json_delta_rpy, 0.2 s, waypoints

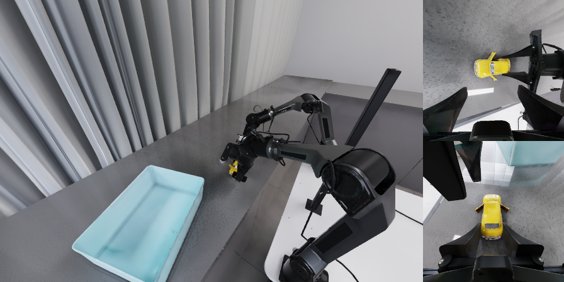R 339 28 17, -10 72 -69, 99 14 0, 42. L 290 97 67, 23 -44 -87, 11 -87 48, 98. Camera 105 584 533, 49 -67 -55, -81 -59 0

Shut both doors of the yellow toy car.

{"right": {"position": {"x": 0.0, "y": 0.0, "z": 0.1}, "rotation": {"roll": 0.0, "pitch": 0.1, "yaw": 0.0}, "grip": 0.38}, "left": {"position": {"x": 13.7, "y": -2.7, "z": 0.2}, "rotation": {"roll": -3.0, "pitch": 16.0, "yaw": 25.2}, "grip": 1.00}}
